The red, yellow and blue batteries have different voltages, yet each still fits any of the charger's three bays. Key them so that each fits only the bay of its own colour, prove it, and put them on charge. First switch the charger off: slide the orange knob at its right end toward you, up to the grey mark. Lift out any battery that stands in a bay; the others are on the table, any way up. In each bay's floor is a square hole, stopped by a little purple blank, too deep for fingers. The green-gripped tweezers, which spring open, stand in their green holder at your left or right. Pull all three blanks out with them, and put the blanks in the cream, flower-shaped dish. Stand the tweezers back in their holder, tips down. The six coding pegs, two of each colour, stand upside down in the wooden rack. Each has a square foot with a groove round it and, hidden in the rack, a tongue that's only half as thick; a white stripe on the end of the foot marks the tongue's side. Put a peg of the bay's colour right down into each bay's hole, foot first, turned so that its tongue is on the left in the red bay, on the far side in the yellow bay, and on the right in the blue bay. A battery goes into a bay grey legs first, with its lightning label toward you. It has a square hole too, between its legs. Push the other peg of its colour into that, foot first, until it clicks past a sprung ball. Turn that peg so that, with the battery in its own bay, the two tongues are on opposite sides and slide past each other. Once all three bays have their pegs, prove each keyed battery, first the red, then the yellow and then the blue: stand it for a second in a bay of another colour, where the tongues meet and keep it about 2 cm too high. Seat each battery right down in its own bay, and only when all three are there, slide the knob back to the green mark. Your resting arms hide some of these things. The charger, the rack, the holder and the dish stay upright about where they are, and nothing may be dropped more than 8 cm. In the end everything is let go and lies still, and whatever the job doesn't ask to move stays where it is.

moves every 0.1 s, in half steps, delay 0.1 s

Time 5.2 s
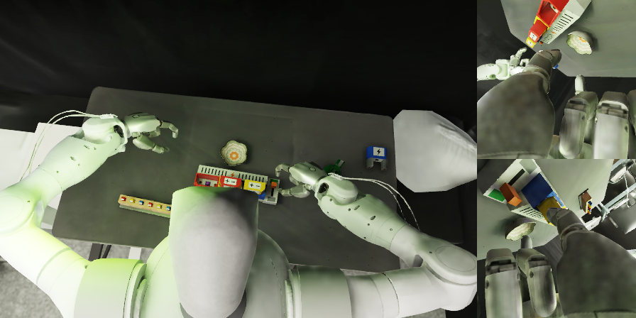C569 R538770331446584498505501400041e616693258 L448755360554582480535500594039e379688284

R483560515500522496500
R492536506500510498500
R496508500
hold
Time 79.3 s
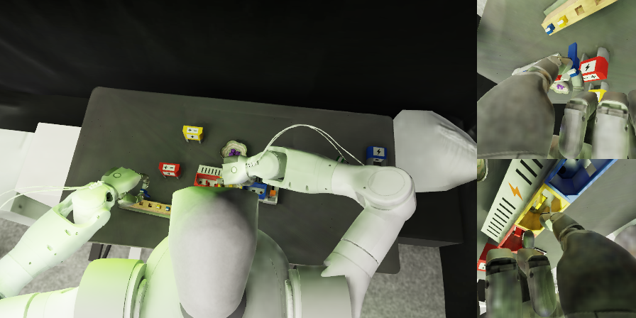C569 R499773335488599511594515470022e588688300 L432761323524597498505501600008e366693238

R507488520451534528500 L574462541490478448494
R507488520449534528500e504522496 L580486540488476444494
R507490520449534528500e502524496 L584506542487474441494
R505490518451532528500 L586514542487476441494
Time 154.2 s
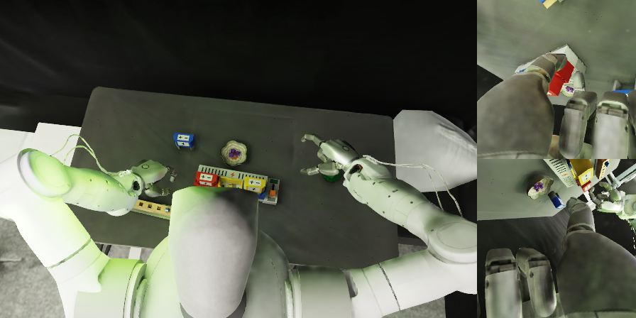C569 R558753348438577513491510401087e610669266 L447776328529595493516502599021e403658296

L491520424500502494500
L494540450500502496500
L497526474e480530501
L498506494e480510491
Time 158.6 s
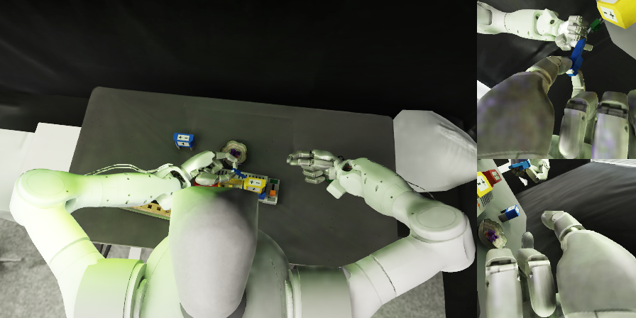C569 R544751343401491491512410459026e608680277 L504747337594529483513513598009e394691299

R477500489448510538500 L597454556491498472493e559558531
R475500489448512538500 L553478530495498484493
R475498489448512538500 L514496501
R462488498463508528500e500514502
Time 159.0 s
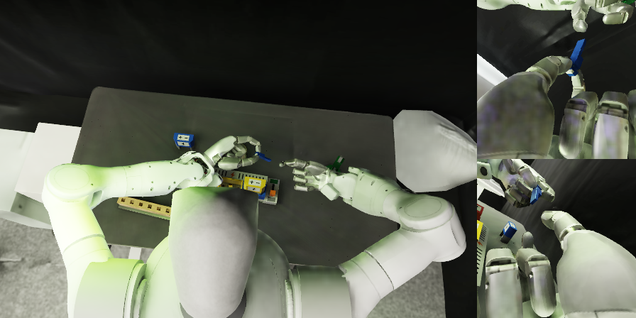C569 R540751341407464507536407491026e605682282 L519740345598514484514515598009e403699304

R446478502479504517500e502510498
R470486503488502509500 Le494514494
R494498500 Le494514494
hold
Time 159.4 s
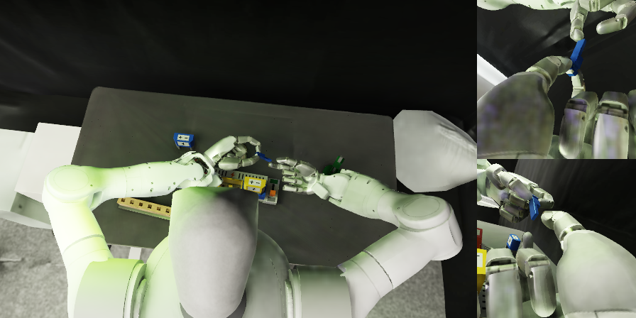C569 R532748341414452519550413507026e605684283 L519740345598514484514515598009e403701304

hold
hold
hold
hold
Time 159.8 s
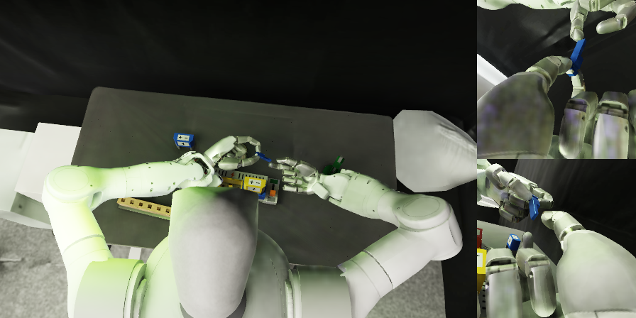C569 R532748341414452519550413507026e605684283 L519740345598514484514515598009e403701304

hold
hold
R490492500502502496500
R480486503502504494500
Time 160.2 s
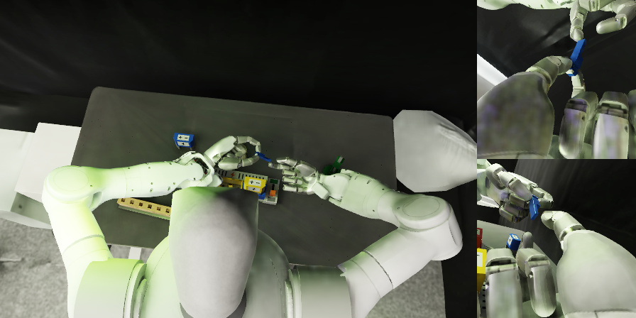C569 R532748341414453519549413507026e605684282 L519740345598514484514515598009e403701303

R478482505502504494500
R478482503502504492500
R488490501502504496474
R498498500500502500474
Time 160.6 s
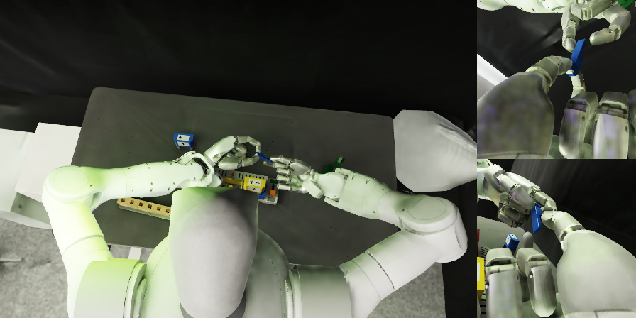C569 R527744342412457521544411505017e605681281 L519740345598514484514515598009e403701303

R500500500500500500494
R500500500500500500494
R500500500500500500494
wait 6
R500500500500500500516
R500500500500500500516
R500500500500500500510
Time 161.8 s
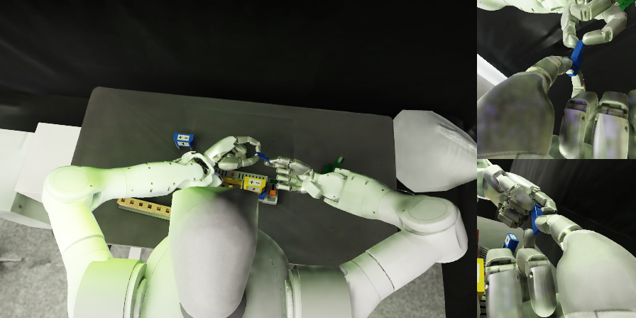C569 R527744342412457522544411505014e606681281 L519740345598514484514515598008e403701303

hold
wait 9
R500498500
R500496500502500500500
R500498500502500500479
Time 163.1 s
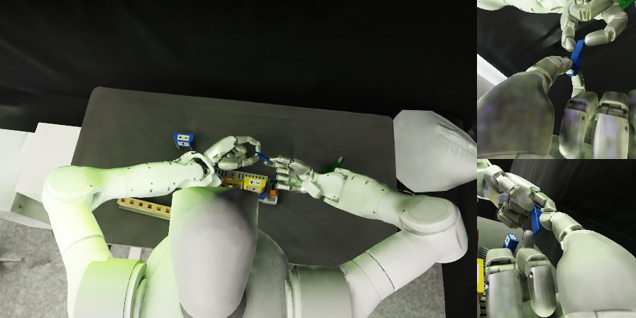C569 R527744342412457522544411504020e606681281 L519740345598514484514515598008e402701303

R500498500500500500479
R500498500500500500493
R500498502500500500493
R500498502500500500493
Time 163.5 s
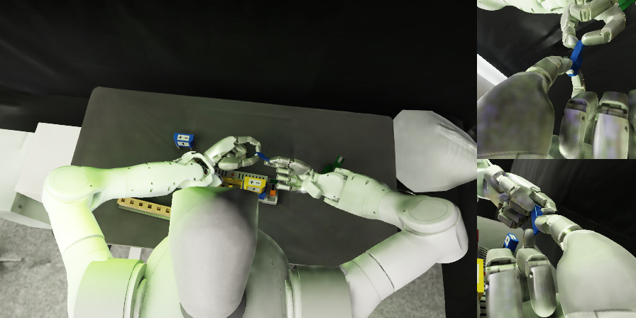C569 R527744342412458521544410504009e606681281 L519740345598514484514515598008e403701303

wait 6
L500500500498500500523
L500500500498500500523
L500500500500502500515
hold
hold
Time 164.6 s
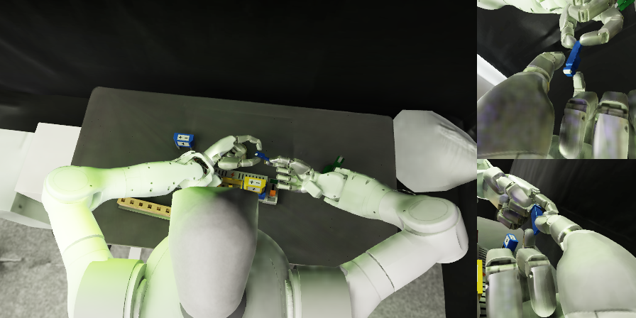C569 R527744342412457521544410504009e606681281 L519740346598514483514516598027e402701303

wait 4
L468496503
L436490509
L417514530505498520528
L410540542510500538528
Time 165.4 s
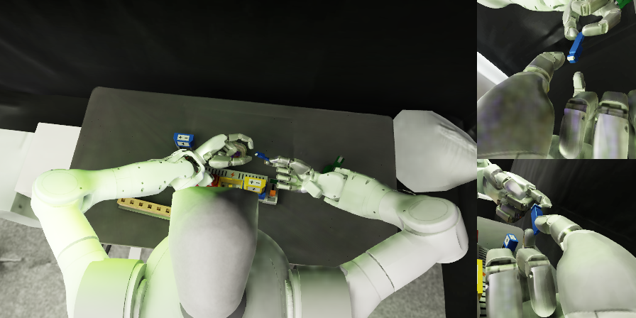C569 R527744342412458521544410504009e606681281 L510740347597518483515515598034e397698300

L408544548512502542513e467466477
L408544546512502542500e475472481
L408546546510500542500
L408544546510500542500
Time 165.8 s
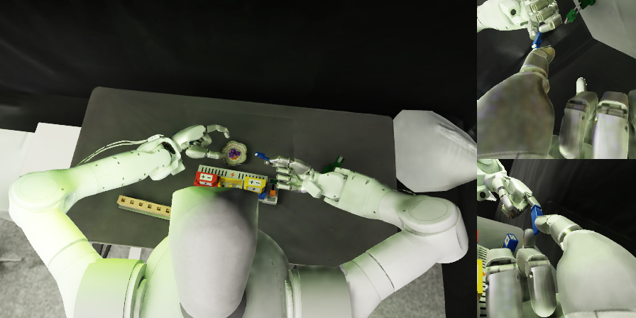C569 R527744342412458521544410504009e606681281 L492748355588544484513511599054e391691296

L408544546512502542500
L410544544512502542500
L410544544510502542500
L410546546510502542500
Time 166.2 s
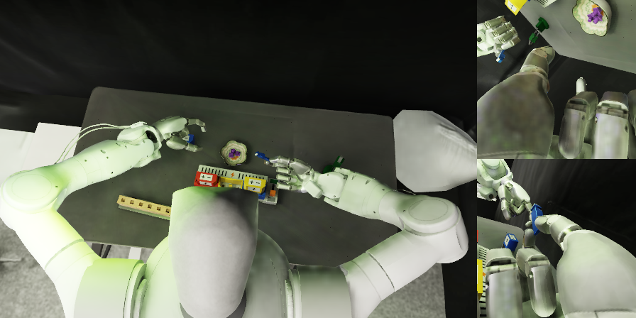C569 R527744342412458521544410504009e606681281 L470760366566574488511506599054e390685295

L410546544510502542500
L412544542510502542500
L439552533509500530500
L469560521507500520500
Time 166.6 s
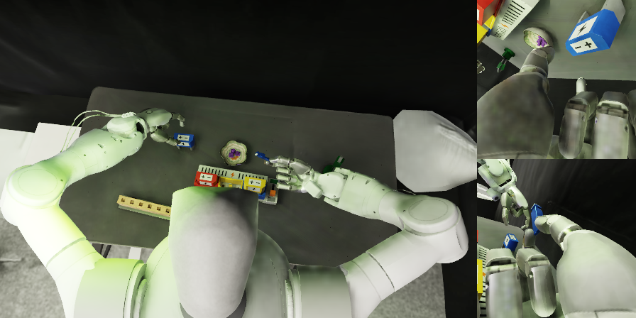C569 R527744342412458521544410504009e606681281 L451770376540591494511501599054e392683298

L486538509503500512500
L498508502
hold
hold
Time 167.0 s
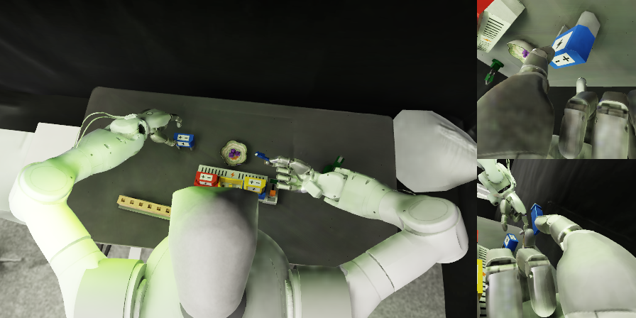C569 R527744342412458521544410504009e606681281 L448776378534594496511500599054e395685300

hold
L504516498500502500500
L510532496
L516538493
L516538497
L508522498500500498460
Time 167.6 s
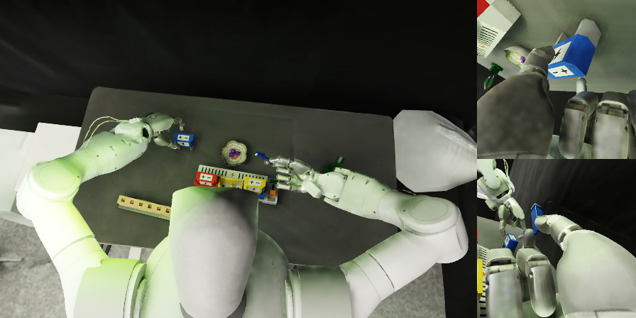C569 R527744342412458521544410504009e606681281 L450781377534594496512500599054e397688301

L502506498500500498460
L500500500500500500472
L502500500500500500474
L500500500500500500474
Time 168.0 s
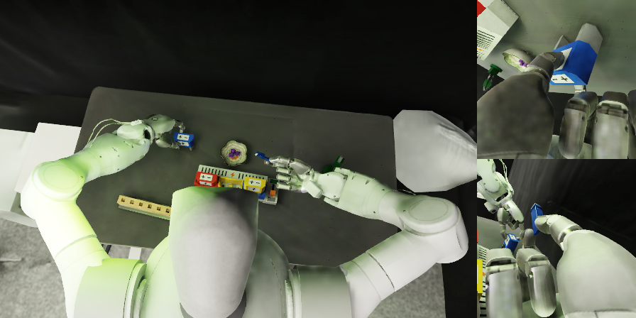C569 R527744342412458521544410504009e606681281 L451784377534594496512500599029e398690302

L500500500500500500474
R529534511512508497494
R557566523526516495494
R561574525528516497494
R561574525526516497494
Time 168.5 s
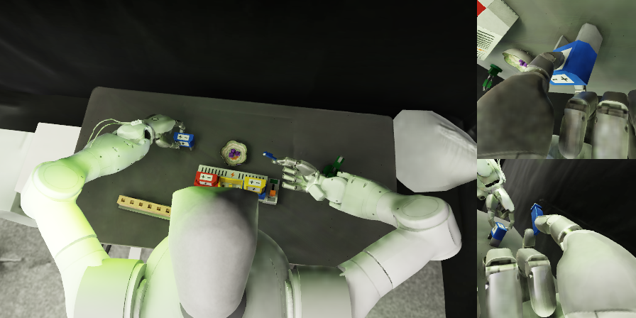C569 R535753346413457523542410489009e604687283 L451784377534594496512500599029e398690302

R561576523526518497494 L500470500
R561576523526518497494 L500440500
R531544513514510497494e497556488 L544444490485480485490
R502510500e513524477 L591462474467462469490
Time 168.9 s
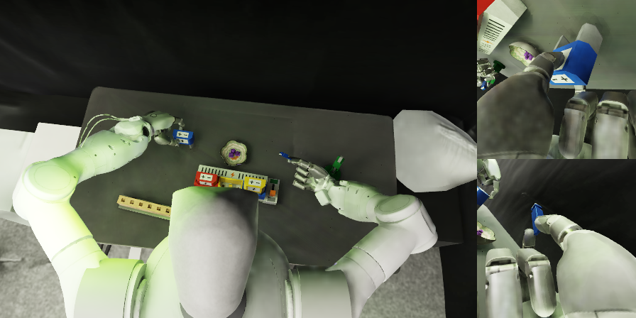C569 R548768351414455525536413467009e600700287 L453777376537593495509502600029e396686301

R504500500 L603468467463458468490
L603468465463458468490
L603468467465458468490
Re509510486 L603470467465458468490
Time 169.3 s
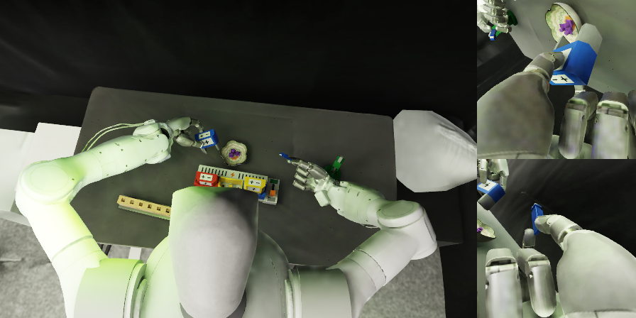C569 R548768351415455526536413466009e602703284 L472770370559580487484528595029e397686301

Re509512482 L603470467462458466490
L603468467463458468490
L603468465463458468490
L603470465463458468490
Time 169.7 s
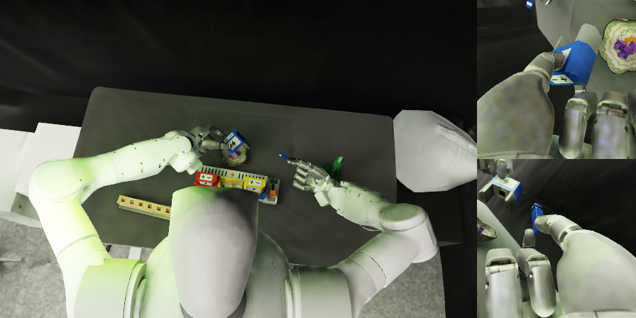C569 R548769351414455526536413466009e603704283 L498762363583555492465562570029e402692304

L605470465463458468490e545528520
L605470465462458466490e553534520
R470484507e508502490 L559482481481478481490
R443470517e506496494 L514498493
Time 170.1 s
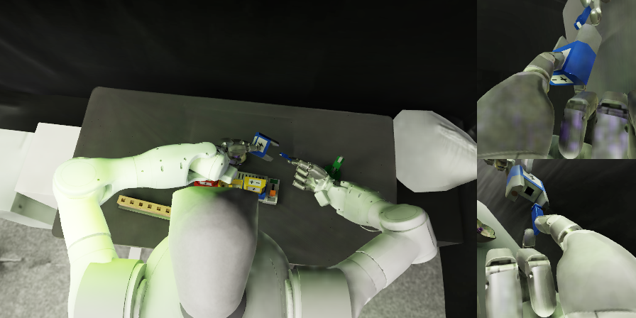C569 R547768351415455525536413466009e603704282 L519756356594534507466586539029e410698308

R464480510
R492494502
hold
hold
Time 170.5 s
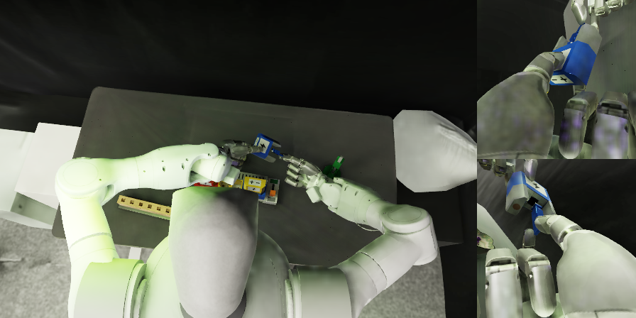C569 R541765353415455525536413466009e604704282 L519756355594533508467586538029e411699308

R492494500492496492494
R484490501483492487494
R488490503492496492494
R490492502
R488494503
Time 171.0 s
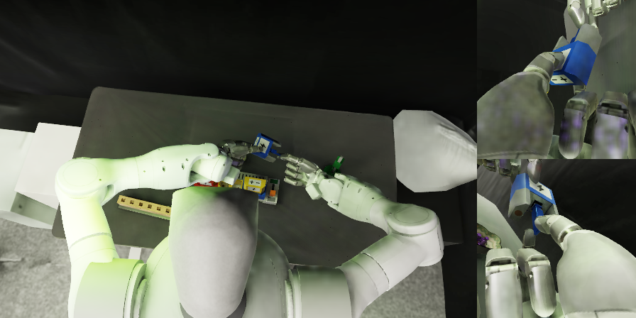C569 R538763353411462525532409474009e605700281 L519756355594533508467586539029e411699308

R488494505
R494496502
hold
hold
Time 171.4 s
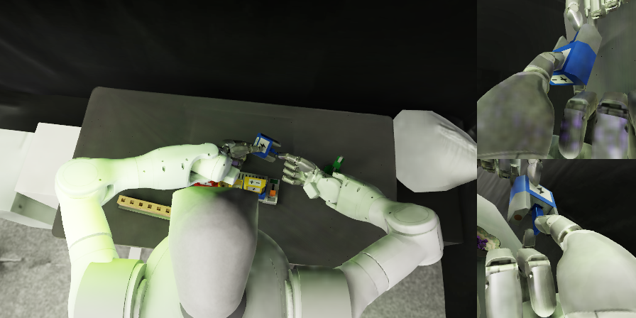C569 R537762354411462526531409474009e605700281 L519756356594533508467586539029e411699308

hold
R488494503
R478490505
R476488507
R476488507
R486492505
